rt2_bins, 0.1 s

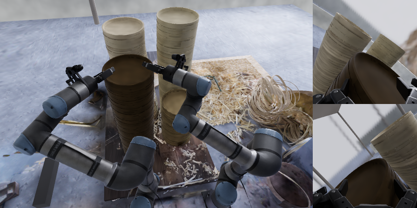R 494 126 798, 71 70 -5, 53 -58 -62, 88. L 468 317 798, 80 -58 -15, -39 -70 60, 88. Camera -244 202 1320, 67 -11 -74, -16 -99 0

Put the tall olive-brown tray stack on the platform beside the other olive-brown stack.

0 129 127 128 128 128 127 0 130 127 128 128 129 126 0
